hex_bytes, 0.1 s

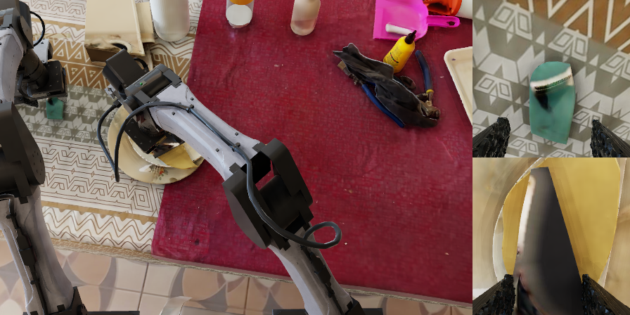R -123 845 386, -11 98 17, 71 -4 70, 47. L -353 867 472, 0 100 3, 98 0 21, 58. Camera 903, 5 93 37, 100 -5 0

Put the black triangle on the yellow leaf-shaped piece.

8068018038008008008D8800800800800800800630
